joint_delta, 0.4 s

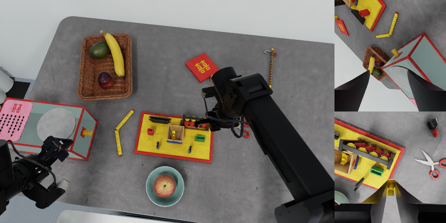R joints 24 120 110 -76 -2 4, 378 -128 120, 2 7 -100, 35 -94 -5, 13. L joints 8 47 53 -57 16 139, 234 289 211, 62 -17 -77, -51 66 -55, 62. Camera 144 5 765, 38 4 -92, 11 -99 0

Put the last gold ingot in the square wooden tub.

R573572641443484691487
